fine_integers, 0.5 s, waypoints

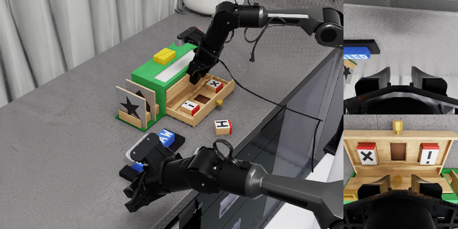R 416 -113 96, 32 3 -95, -6 100 1, 39. L 256 325 117, 74 6 -67, -8 100 0, 40. Camera -188 752 806, 49 -60 -63, -78 -63 0
41576,-11277,9573,-880,28161,241,3867,25577,32471,11687,-889,22970,384,3952

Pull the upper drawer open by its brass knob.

42018,-11823,10677,-718,27827,112,3772,25576,32471,11689,-887,22963,389,4054
